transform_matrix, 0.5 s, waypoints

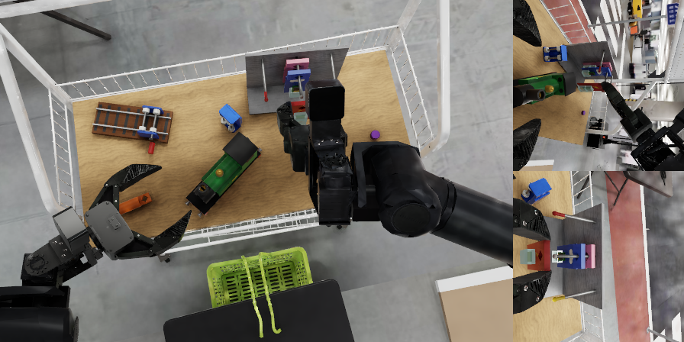R 485 -178 185, 74 -10 -67, -13 -99 0, 40. L 398 53 171, 38 -89 -25, -92 -39 0, 94. Camera 205 -27 979, 23 -6 -97, -24 -97 0
right matrix: 0.661 -0.134 0.738 0.485 -0.088 -0.991 -0.101 -0.178 0.745 0.002 -0.667 0.185; gripper: 0.040
left matrix: 0.099 -0.920 0.380 0.398 -0.224 -0.393 -0.892 0.053 0.969 0.003 -0.245 0.171; gripper: 0.094

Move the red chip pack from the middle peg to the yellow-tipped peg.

right matrix: 0.660 -0.139 0.738 0.476 -0.092 -0.990 -0.104 -0.202 0.745 0.001 -0.667 0.187; gripper: 0.000
left matrix: 0.101 -0.920 0.380 0.398 -0.224 -0.393 -0.892 0.053 0.969 0.005 -0.246 0.171
